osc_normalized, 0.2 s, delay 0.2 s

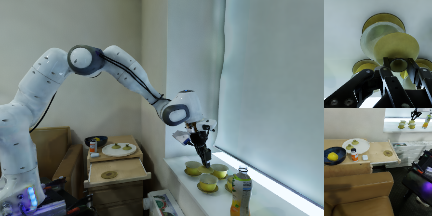R 571 -481 193, 21 -18 -96, 63 77 -1, 28. Camera -204 -847 558, 77 62 -13, 62 -78 -1

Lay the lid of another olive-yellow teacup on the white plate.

[0.037, 0.370, -0.009, 0.001, -0.005, 0.121, 1.00]
